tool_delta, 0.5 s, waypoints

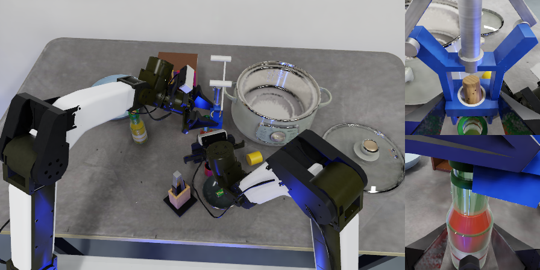R 19 676 481, -28 34 90, 96 0 29, 42. L 37 586 483, 90 43 -4, -4 -1 -100, 46. Camera 726, 1 81 58, 100 -1 0

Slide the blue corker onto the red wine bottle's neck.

R500500500501500500491 L490499505500500501454
